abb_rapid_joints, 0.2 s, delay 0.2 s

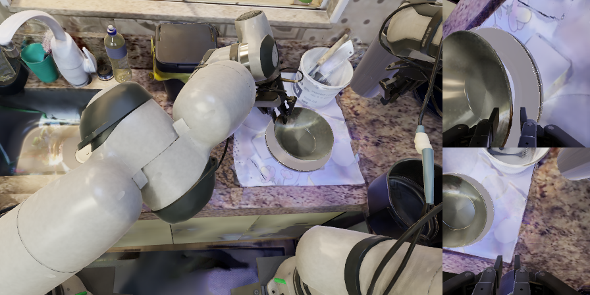R joints -21 -15 -6 -137 -8 125 -37, 413 -533 285, 2 -10 -99, 24 -96 10, 19. L joints -64 61 35 -67 -68 110 -165, 481 -312 81, -30 -42 -85, 41 75 -52, 31. Camera -16 0 844, 46 -13 -88, -7 -99 11
T_ROB_R: MoveAbsJ [-21.0,-15.1,-5.5,-137.1,-7.8,125.1,-36.8], vmax, fine, tool0;
T_ROB_R: g_MoveTo 19.2;
T_ROB_L: MoveAbsJ [-64.5,61.4,34.9,-66.8,-68.3,110.2,-164.7], vmax, fine, tool0;
T_ROB_L: g_MoveTo 30.8;

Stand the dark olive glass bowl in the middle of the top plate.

T_ROB_R: g_MoveTo 18.7;
T_ROB_L: MoveAbsJ [-64.6,56.2,37.7,-69.9,-66.3,106.6,-164.1], vmax, fine, tool0;
T_ROB_L: g_MoveTo 29.5;
